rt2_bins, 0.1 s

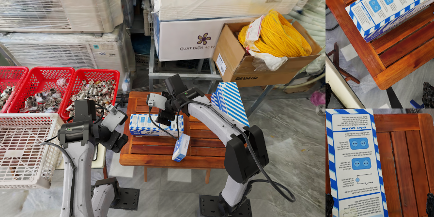R 347 69 154, 23 49 -84, 97 -10 21, 94. L 199 222 205, 41 -25 -87, -50 -86 1, 93. Camera -81 39 867, 53 2 -85, 8 -100 2

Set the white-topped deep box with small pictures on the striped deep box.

0 128 126 126 127 129 129 0 128 128 128 128 128 128 0
